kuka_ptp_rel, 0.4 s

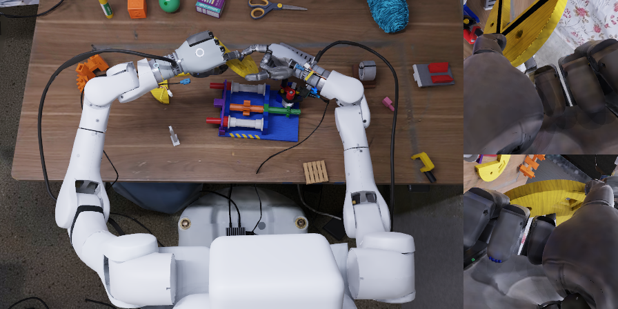R joints -41 -12 -5 -83 5 7 56, 545 2 229, -36 91 -18, -91 -30 27, 53, tips -62 -138 232, -61 -202 232, -25 -142 130, -7 -151 124, 12 -154 121. L joints 31 38 15 -93 66 -56 9, 555 44 261, 47 -44 -77, 40 -66 63, 28, tips -53 146 226, -54 183 227, -20 146 129, -1 148 123, 18 153 118. Camera -14 54 1279, 29 -1 -96, -2 -100 0

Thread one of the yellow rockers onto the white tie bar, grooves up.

R: GRIP(9.7)
L: PTP_REL {A1 -0.84, A2 -1.14, A3 1.32, A4 1.82, A5 2.57, A6 0.37, A7 1.99}
L: GRIP(30.7)
